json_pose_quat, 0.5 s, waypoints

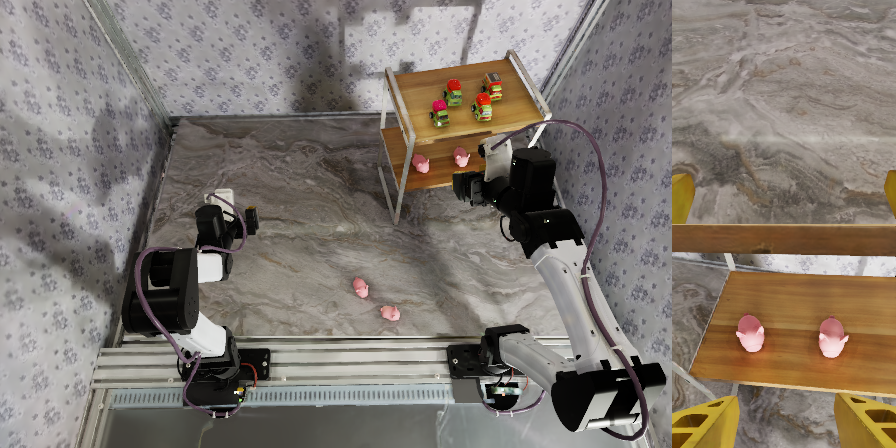R 333 -241 273, 82 24 -52, 27 -96 -3, 49. L 381 325 61, 87 4 -49, 4 -100 -2, 93. Camera -149 33 951, 48 1 -88, -1 -100 -2
{"right": {"position": [0.333, -0.241, 0.273], "rotation": [0.079, -0.864, -0.112, -0.484], "gripper": 0.049}, "left": {"position": [0.381, 0.325, 0.061], "rotation": [0.017, -0.862, -0.014, -0.506], "gripper": 0.093}}

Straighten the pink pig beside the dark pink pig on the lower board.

{"right": {"position": [0.345, -0.207, 0.202], "rotation": [0.114, -0.821, -0.170, -0.533], "gripper": 0.050}, "left": {"rotation": [0.017, -0.862, -0.013, -0.507]}}
